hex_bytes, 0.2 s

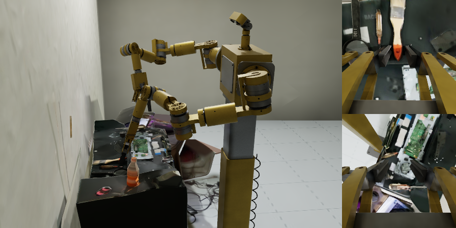R -154 704 1978, 16 94 -30, -87 -1 -49, 54. L -248 832 1619, -34 94 -1, -2 0 100, 36. Camera 864, 0 34 94, 100 0 0

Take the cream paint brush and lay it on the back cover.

8008008008008008006328058068028008008008EF
